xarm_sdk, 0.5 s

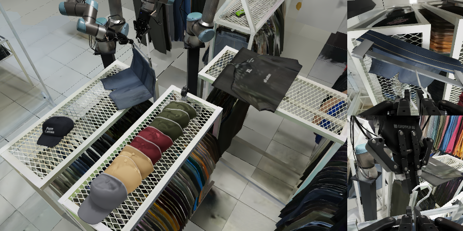R 377 -97 301, -13 84 -52, 97 22 12, 7. L 362 -47 320, 37 -37 -85, 70 71 0, 14. Camera 1815 83 1309, -63 3 -77, 8 100 -3
right.set_servo_cartesian([376.8, -96.8, 301.0, 166.9, -57.6, 114.0])
right.set_gripper_position(69)
left.set_servo_cartesian([361.7, -47.5, 319.9, -180.0, 31.7, 135.4])
left.set_gripper_position(138)

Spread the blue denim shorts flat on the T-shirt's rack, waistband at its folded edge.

right.set_servo_cartesian([306.2, -164.0, 317.9, 153.8, -22.8, 158.4])
right.set_gripper_position(404)
left.set_servo_cartesian([361.7, -47.5, 319.9, -180.1, 31.7, 135.3])
left.set_gripper_position(0)
